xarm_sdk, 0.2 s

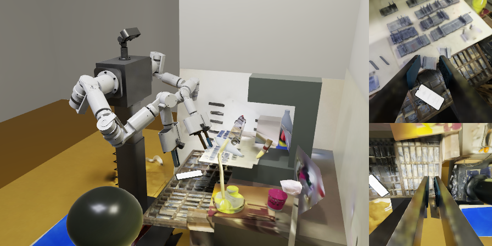R 444 -348 42, 21 -1 -98, -1 -100 0, 8. L 509 -44 15, 52 -27 -81, -46 -89 0, 33. Camera 939 -1617 742, -32 88 -34, 94 34 0
right.set_servo_cartesian([444.2, -348.3, 42.0, 179.7, -12.0, -0.4])
right.set_gripper_position(70)
left.set_servo_cartesian([508.6, -44.4, 15.1, 180.0, -36.1, -27.6])
left.set_gripper_position(298)

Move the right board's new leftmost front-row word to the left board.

right.set_servo_cartesian([444.4, -345.6, 43.3, 180.0, -12.1, -0.4])
right.set_gripper_position(55)
left.set_servo_cartesian([509.3, -44.0, 15.1, 180.0, -36.2, -27.7])
left.set_gripper_position(304)
